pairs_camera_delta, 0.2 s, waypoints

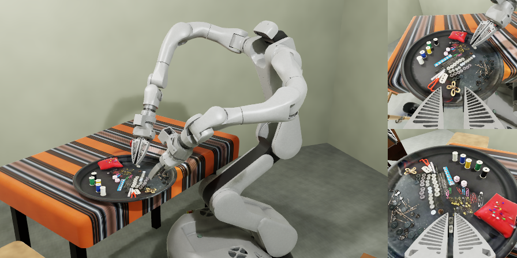R -261 147 1894, -21 94 -25, -94 -12 32, 10. L -145 177 1629, -49 54 69, 69 -25 68, 47. Camera 826, 0 -94 -34

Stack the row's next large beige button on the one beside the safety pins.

R: position x=+1 y=+0 z=+1 rotation rx=-0.1 ry=+0.3 rz=+0.0 grip=-3 | L: position x=+0 y=+0 z=+0 grip=+2
